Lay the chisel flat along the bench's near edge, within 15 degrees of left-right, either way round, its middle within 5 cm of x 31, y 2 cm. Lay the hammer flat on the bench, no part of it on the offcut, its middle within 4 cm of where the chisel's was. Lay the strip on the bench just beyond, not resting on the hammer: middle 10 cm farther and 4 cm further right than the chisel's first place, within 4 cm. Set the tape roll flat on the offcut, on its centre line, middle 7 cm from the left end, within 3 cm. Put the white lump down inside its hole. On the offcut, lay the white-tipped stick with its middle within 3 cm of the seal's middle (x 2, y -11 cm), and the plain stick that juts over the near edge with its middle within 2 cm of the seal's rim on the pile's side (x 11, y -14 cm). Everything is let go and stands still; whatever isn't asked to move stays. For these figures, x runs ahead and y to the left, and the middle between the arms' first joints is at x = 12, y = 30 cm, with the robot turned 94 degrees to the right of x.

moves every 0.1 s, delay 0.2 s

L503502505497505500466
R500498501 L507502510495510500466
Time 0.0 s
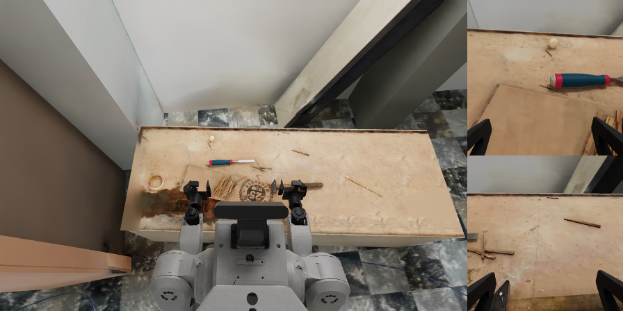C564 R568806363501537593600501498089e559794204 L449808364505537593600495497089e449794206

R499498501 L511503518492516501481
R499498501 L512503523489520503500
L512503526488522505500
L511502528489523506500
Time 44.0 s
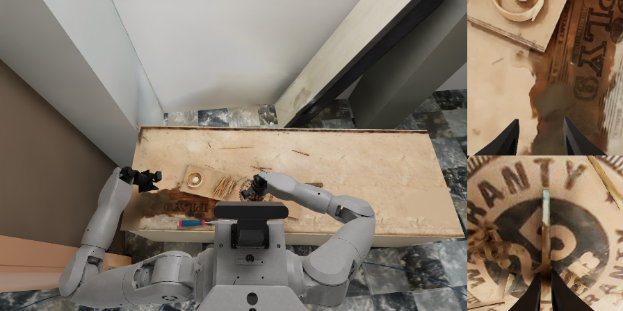C564 R529837356500600500455500589013e622764305 L395808358541591506515500401039e359750247

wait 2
R498487500
R496475499
R474473493500493500500
R455477491501488500500
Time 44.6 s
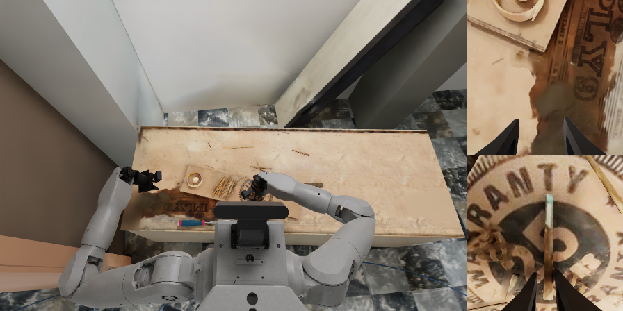C564 R528835355500600499454501589017e621764306 L395808358541591506515500401039e359750247

R438487486501485501500
R430493481501484502500
R433498480500484501500
R436498482500485500500
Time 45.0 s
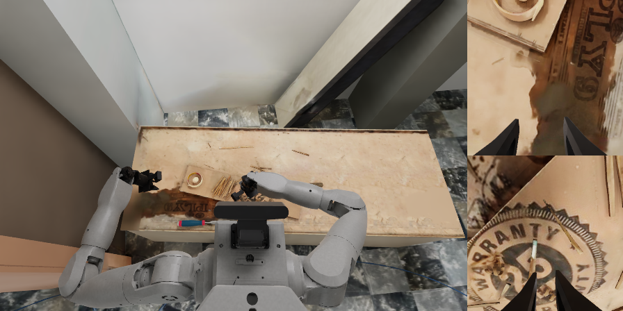C564 R511828352500600500442500581017e612764314 L395808358541591506515500401039e359750247

R445499486501487501500
R452500490501489501500
R471505494500493500500e475497514
R486510498500497500500e486495510
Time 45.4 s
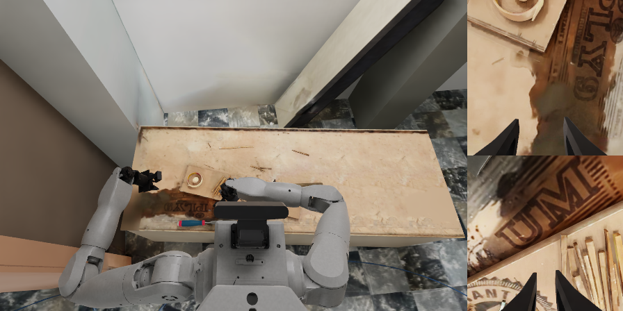C564 R488828344499600500427500568017e595768321 L395808358541591506515500401039e359750247

R496505502
R499500505
R500499502
hold
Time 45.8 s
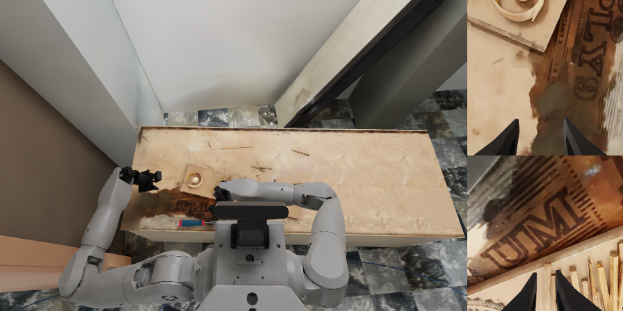C564 R482831342499600499424500565017e589767324 L395808358541591506515500401039e359750247

hold
R499504500501499500504
R499509499
R499513498
R498514496499499500500
R499512497
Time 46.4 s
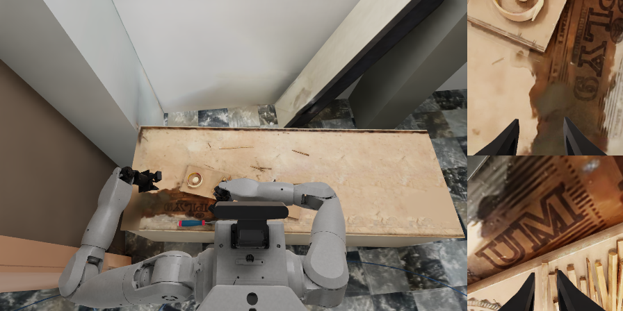C564 R482833344499600501424499565020e589768324 L395808358541591506515500401039e359750247

R501510498
R502507501
R502505501
R502503500
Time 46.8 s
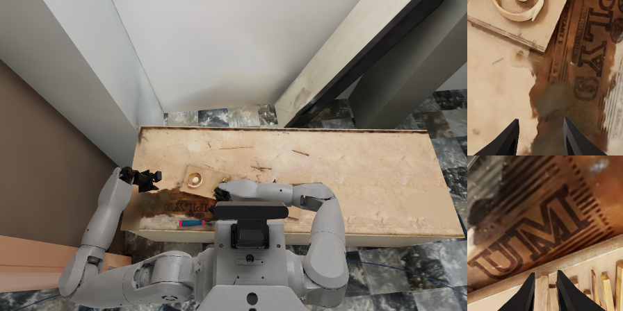C564 R482836343499600500423499564020e588769323 L395808358541591506515500401039e359750247

R501502499
R500502499
R500502499
R500502498
R500501499
hold
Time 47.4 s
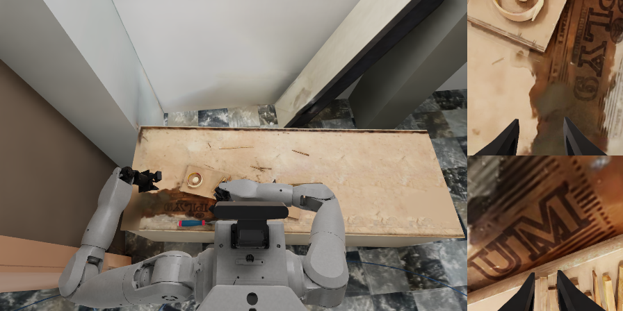C564 R482837344499600500423499564020e588769323 L395808358541591506515500401039e359750247

hold
R500500499500499500480
R500499499500499499480
R500500500500500500493
R501500500501500500495
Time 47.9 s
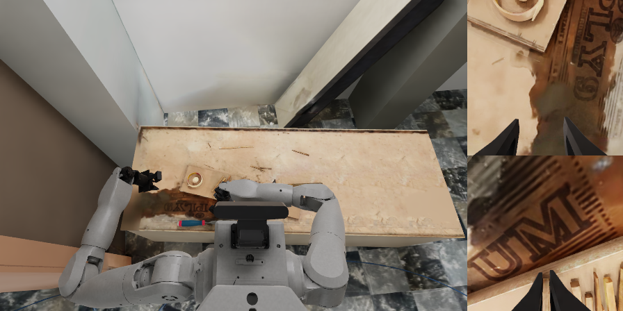C564 R482837343499600500423499563006e588769323 L395808358541591506515500401039e359750247

R501500500501500500495
R500500500500500500495
hold
R501488501
R502477502
R515478512
R526483526501502500495
R533499529501503499495
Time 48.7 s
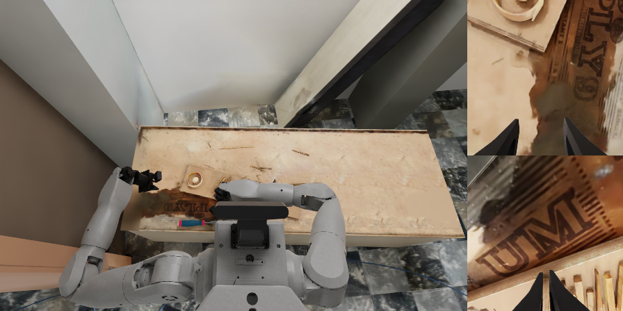C564 R483833342499600499422500562006e590768323 L395808358541591506515500401039e359750247

R532510524500503499495
R518515512
R507516502
R500512498
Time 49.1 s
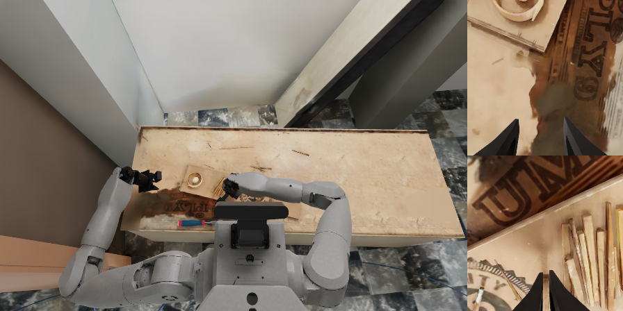C564 R495833354500600501424499565006e597764323 L395808358541591506515500401039e359750247

R499508498
R499503500
hold
hold
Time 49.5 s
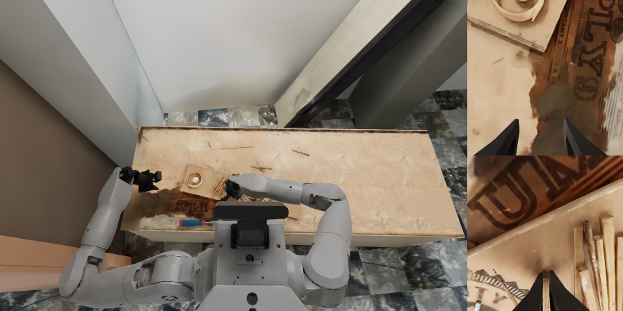C564 R495837353500600500424500565006e598765322 L395808358541591506515500401039e359750247

hold
R499500500500500500514
R499499500500500500510
R499499500500500500506
hold
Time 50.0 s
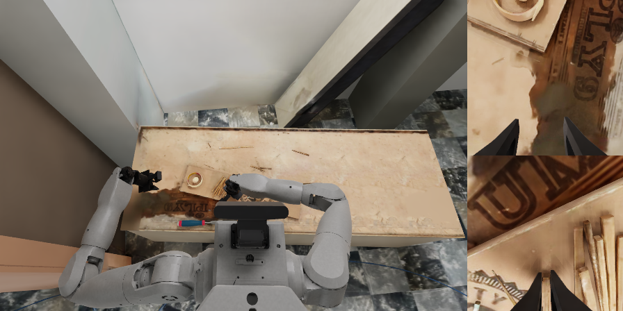C564 R495837353500600500424500565016e598765322 L395808358541591506515500401039e359750247

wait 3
R500488500
R501477500
R515467503499505501500
R531462509499511502500
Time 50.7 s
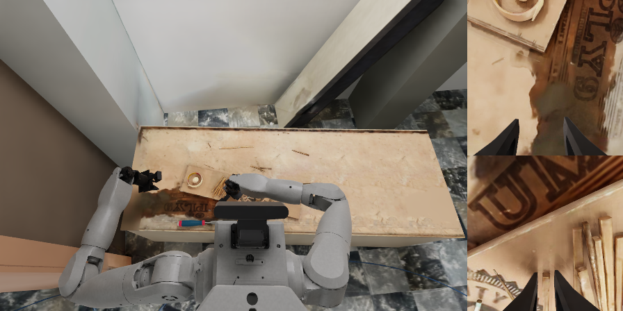C564 R494834351500600499424500564015e600764322 L395808358541591506515500401039e359750247

R553478513499517501500
R564495512498520501500
R567505509497521502500
R567507505496521502500
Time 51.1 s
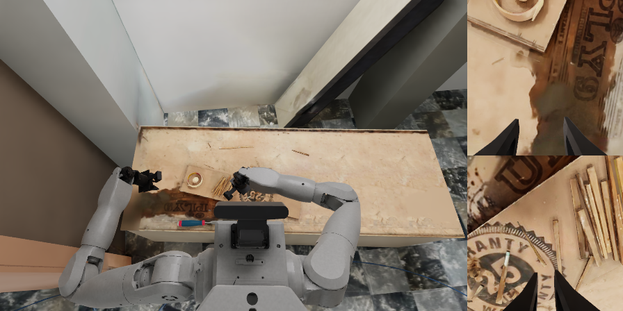C564 R509821357495600499439498579015e612759318 L395808358541591506515500401039e359750247

R566505506497521502500
R566503508498521503500
R565503508498520503500
R564505505497520502500
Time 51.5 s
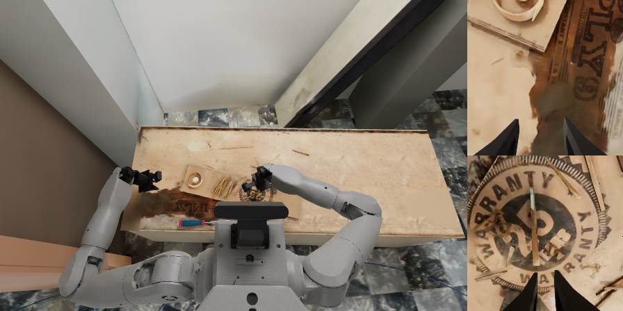C564 R531822360490600498461498592015e628757306 L395808358541591506515500401039e359750247

R554505503498517502500
R544504502499514501500
R530504500499509501500
R520503500499506501500
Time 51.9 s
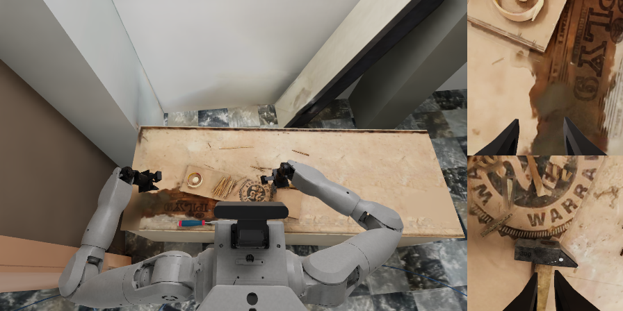C564 R553822363485599499485499599015e640752293 L395808358541591506515500401039e359750247

R510502500499503500500
R505502499
R501501500e499504497
hold
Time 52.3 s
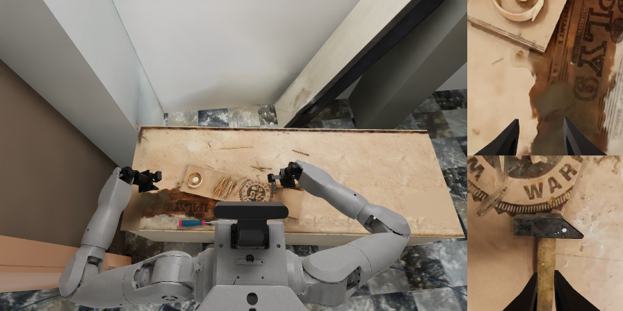C564 R560823363484599500493499600015e644750288 L395808358541591506515500401039e359750247

R499501498
R500502497
hold
hold
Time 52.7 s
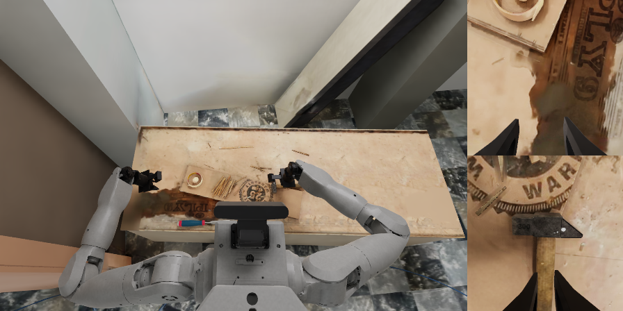C564 R560824363485599499493500600015e643751288 L395808358541591506515500401039e359750247

hold
hold
hold
hold
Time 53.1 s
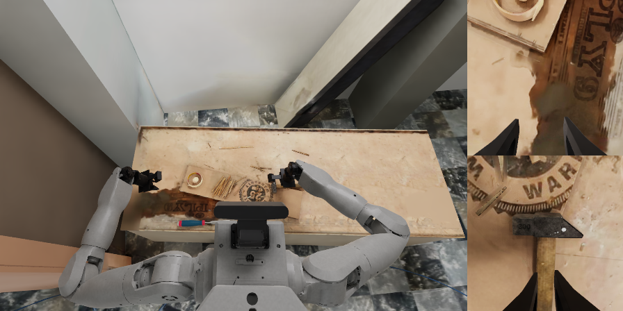C564 R560823363484599500493499600015e643751288 L395808358541591506515500401039e359750247

hold
hold
R499510500500500500533
R498520500500500500533
R497525500500500500519
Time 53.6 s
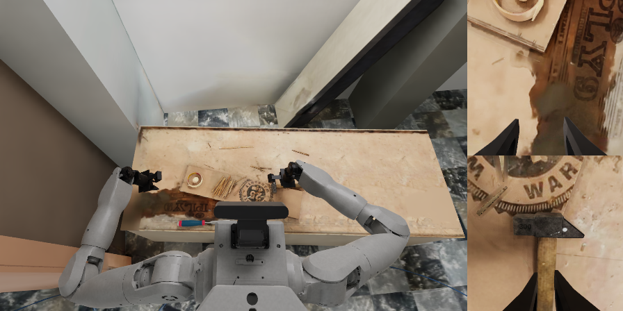C564 R560824363484599499493500600028e643752288 L395808358541591506515500401039e359750247

R496526498
R497519500
R498513501
R499508501
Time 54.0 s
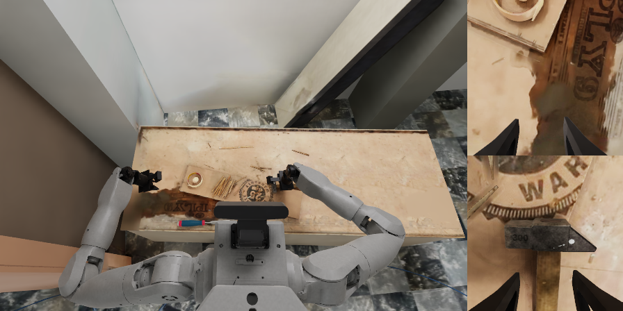C564 R559833363485599499493500600047e641755287 L395808358541591506515500401039e359750247

R499506501
R499504501
R499502500
hold
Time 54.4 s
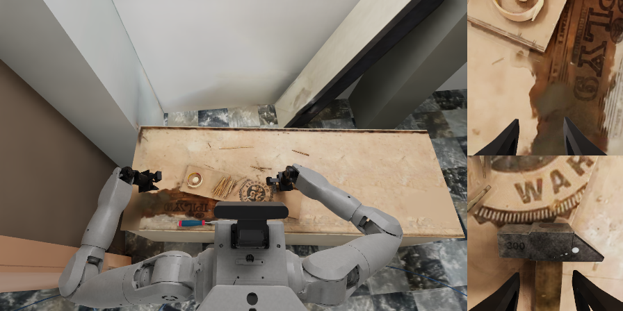C564 R559835363485599499493500600047e640756287 L395808358541591506515500401039e359750247

hold
R500500501501500500460
R500500501500500500460
R500500500500500500468
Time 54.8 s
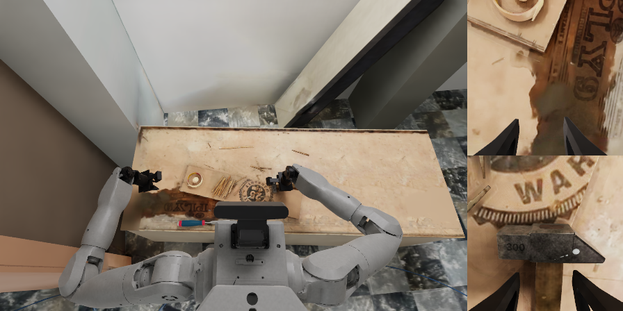C564 R559836363485599499493500600039e640756287 L395808358541591506515500401039e359750247

R499500500500500500477
R500500500500500500477
R500500500500500500477
R499487500
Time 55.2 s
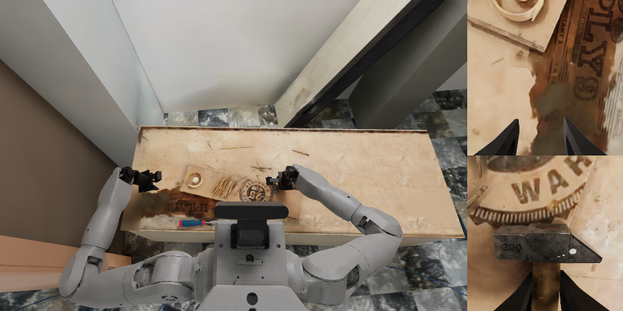C564 R559836364485599500494499600023e640756288 L395808358541591506515500401039e359750247

R499474500
R486458506
R476446520502502500490
R457459532503503501490
R441476535503502501490
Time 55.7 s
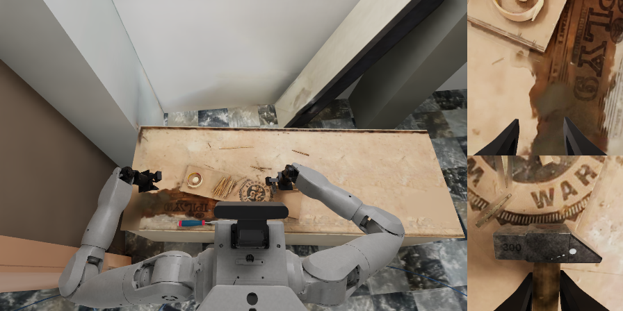C564 R557828362486599496494503600023e639755290 L395808358541591506515500401039e359750247

R433491532502502501490e448526541
R431495530500502501490e443526539
R430496533501503501490e439522540
R427495536501504500490e434517542
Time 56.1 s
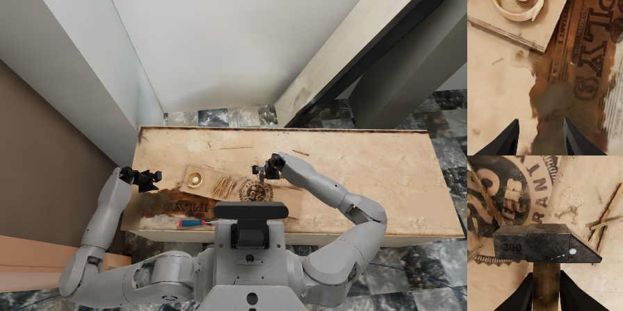C564 R535820374486599499498501600023e625760305 L395808358541591506515500401039e359750247

R423492539501504500490e429513543
R419491540501504500490e423510542
R415492540501504500490e416509539
R412493541501504500490e408510534
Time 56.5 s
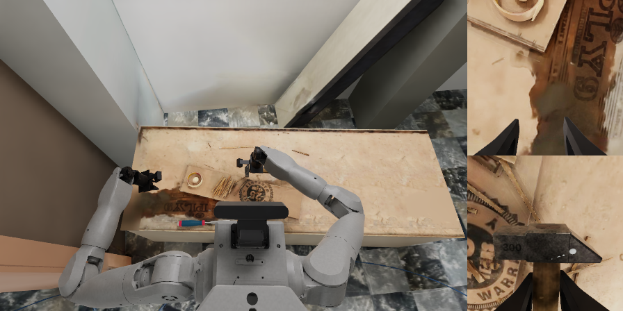C564 R516821385487599500502501600023e606766316 L395808358541591506515500401039e359750247

R408493542500505500490e400508530
R404493544500505500490e394501529
R399492545500505500490e386494528
R394492547500505500490e378486526
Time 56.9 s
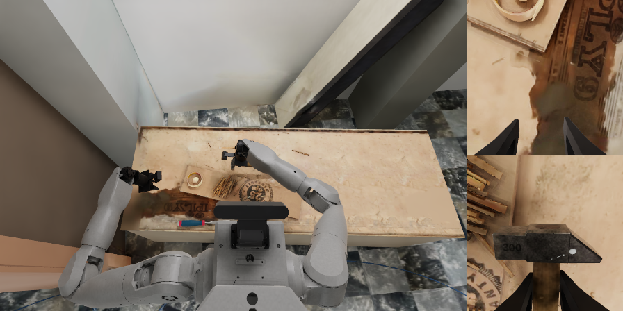C564 R497821395488599501506500600023e585768324 L395808358541591506515500401039e359750247

R395506545500505500490e371485518
R396520544501505500490e364481510
R413536534501504500490e378486501
R429549523e392490493
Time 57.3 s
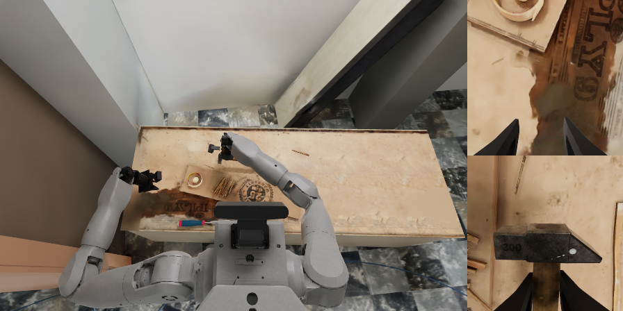C564 R480822405488599501510500599023e564767329 L395808358541591506515500401039e359750247

R445549514e411492491
R458545505e430494490
R471535498e451496491
R482520495e472497494
